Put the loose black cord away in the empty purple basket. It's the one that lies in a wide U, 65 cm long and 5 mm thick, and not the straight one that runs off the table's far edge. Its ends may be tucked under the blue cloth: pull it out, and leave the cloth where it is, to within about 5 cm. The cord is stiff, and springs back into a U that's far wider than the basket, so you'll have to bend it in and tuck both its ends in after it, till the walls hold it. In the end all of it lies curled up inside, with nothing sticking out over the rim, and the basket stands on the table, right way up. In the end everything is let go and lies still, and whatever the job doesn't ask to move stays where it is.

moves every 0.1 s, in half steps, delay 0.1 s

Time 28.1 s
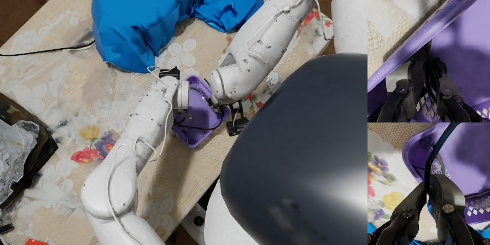C581 R529721301500600498406500466005e564596336 L491739298501600504600499499004e463638232

R472502523505466503496 L497502497
R474500521505466503496 L497502497
R475500523507464502496 L497502497
R476502522507464502496 L497502497
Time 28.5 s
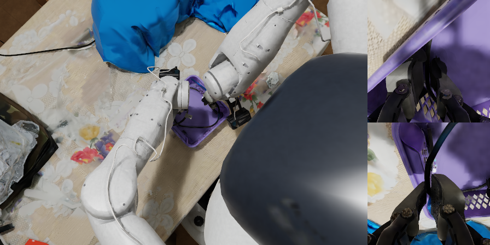C581 R523721305498600502419499442005e561595335 L491739298501600504600499499004e463638232

R478502520505466503496 L497502497
R478504518505466503496 L497502497
R477504516505464503496 L497502497
R479504512503464503496 L497502497
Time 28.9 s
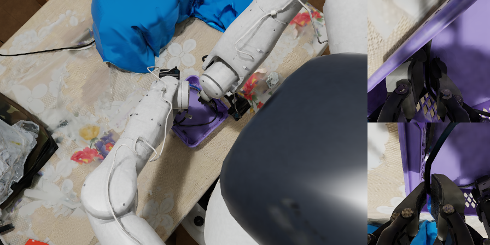C581 R518722307494600504438499422005e557593332 L491739298501600504600499499004e463638232

R480504511503466503496 L497502497
R479504509505466503496 L497502497
R481504508505464503496 L497502497
R481506508503464503496 L497502497
